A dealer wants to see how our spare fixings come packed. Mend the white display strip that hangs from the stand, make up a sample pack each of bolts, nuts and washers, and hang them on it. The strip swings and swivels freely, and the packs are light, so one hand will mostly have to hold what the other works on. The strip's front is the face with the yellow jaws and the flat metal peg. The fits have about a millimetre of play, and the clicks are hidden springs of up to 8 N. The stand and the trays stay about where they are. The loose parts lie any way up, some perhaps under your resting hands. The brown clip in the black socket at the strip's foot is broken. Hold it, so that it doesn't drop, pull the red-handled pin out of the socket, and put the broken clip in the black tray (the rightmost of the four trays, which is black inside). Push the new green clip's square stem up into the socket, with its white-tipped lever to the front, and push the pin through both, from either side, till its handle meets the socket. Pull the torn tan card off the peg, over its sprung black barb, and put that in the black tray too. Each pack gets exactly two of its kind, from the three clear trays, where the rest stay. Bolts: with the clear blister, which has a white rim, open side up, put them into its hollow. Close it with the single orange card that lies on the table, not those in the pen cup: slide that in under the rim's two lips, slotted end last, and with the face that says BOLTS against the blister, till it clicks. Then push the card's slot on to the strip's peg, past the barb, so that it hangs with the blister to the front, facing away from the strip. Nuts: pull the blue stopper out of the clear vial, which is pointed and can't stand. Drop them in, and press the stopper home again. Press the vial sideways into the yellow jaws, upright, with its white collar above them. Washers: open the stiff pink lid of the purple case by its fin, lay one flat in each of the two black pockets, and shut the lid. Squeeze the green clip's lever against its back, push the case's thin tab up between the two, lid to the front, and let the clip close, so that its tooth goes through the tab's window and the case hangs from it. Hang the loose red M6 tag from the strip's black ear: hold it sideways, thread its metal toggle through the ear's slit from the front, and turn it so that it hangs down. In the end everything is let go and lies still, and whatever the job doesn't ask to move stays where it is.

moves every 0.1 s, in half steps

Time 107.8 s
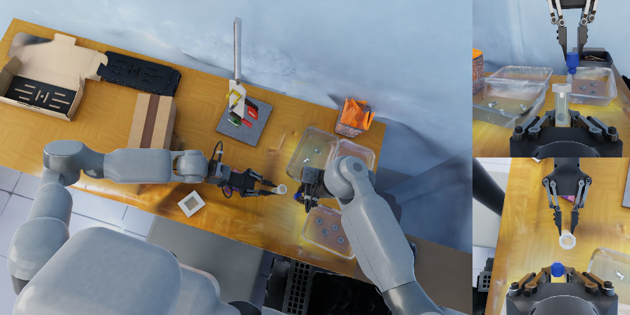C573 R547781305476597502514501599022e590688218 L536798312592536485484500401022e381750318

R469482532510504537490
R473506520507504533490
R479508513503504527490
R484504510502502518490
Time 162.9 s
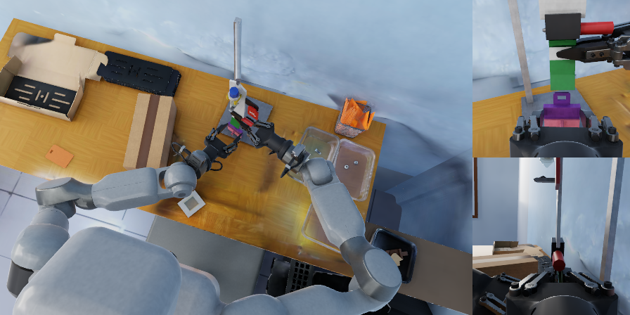C573 R500776367420506559559492581012e582729243 L500800367554540574580504440058e372767294

hold
hold
hold
hold
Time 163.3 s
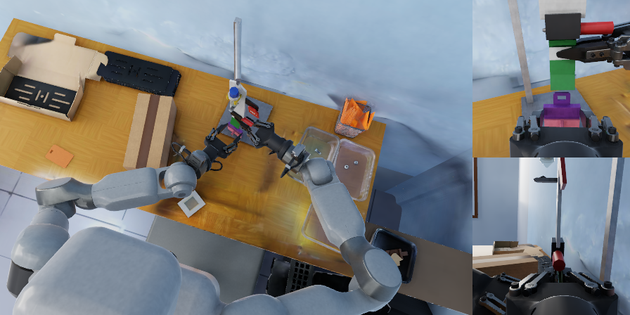C573 R500776367420506559559492581012e582729243 L500800367554540574580504440058e372767294

hold
hold
hold
hold
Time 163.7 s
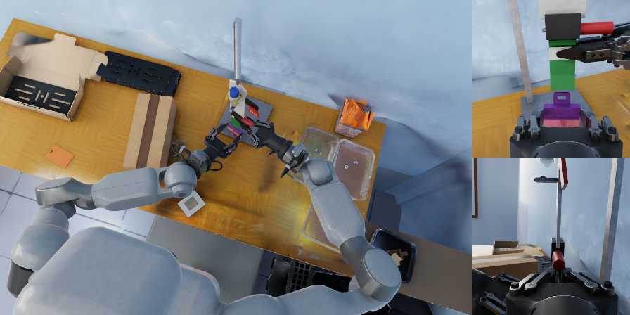C573 R500776367420506559559492581012e582729243 L500800367554540574580504440058e372767294

hold
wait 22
L503498503
L506496506503500497490
L507492508505500496490
